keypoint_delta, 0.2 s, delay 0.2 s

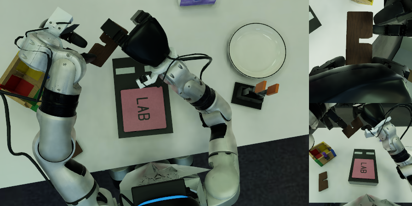R -82 515 220, -68 60 41, -62 -78 11, 50, tips -31 55 130, -31 111 124, -56 44 53. L -148 523 183, 73 68 5, -47 46 75, 45, tips 26 57 123, 31 114 125, 53 41 49. Camera 780, 0 99 12, 100 0 0

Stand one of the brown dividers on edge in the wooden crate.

R500500500492490501508510498i500500500 L510512497502498499498502506t500499500i500501500
